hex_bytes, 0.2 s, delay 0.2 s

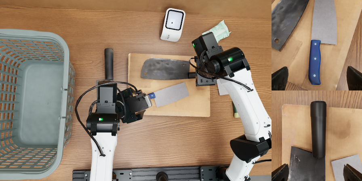R 325 699 142, 23 97 10, 6 9 -99, 65. L 74 695 21, 66 71 24, 36 -3 -93, 69. Camera 851, 9 99 9, 100 -9 0

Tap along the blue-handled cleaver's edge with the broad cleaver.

7F57F186B7AA8087F253B7C37F087880D7F87F9457
